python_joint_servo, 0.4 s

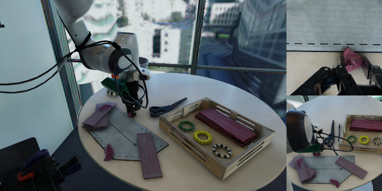R joints 9 34 4 -117 -6 152 16, 576 133 12, 0 0 -100, -5 100 0, 32. Camera 202 -431 463, 54 69 -47, 78 -62 -1
arm.servo_j([0.149, 0.600, 0.076, -2.047, -0.096, 2.655, 0.271])
arm.gripper.move(0.032)

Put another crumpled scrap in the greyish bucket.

arm.servo_j([0.136, 0.514, 0.094, -2.077, -0.093, 2.612, 0.238])
arm.gripper.move(0.000)
